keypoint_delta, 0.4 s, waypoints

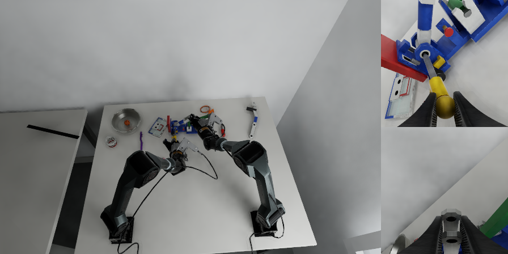R 9 912 686, -41 31 86, 62 79 1, 20. L -87 986 583, -8 47 88, 72 64 -27, 19. Camera 1029, 0 82 57, 100 1 0

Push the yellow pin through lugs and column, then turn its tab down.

R500500500511516500487484500 L500500506487487505514511495
